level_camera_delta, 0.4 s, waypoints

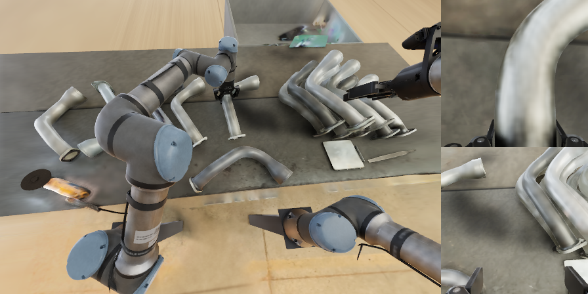R 430 323 322, -1 87 49, 100 -1 5, 88. L 51 646 594, 4 100 0, 99 -4 16, 59. Camera 749, 3 91 42, 100 -3 0

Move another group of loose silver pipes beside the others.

L364489455501470500460
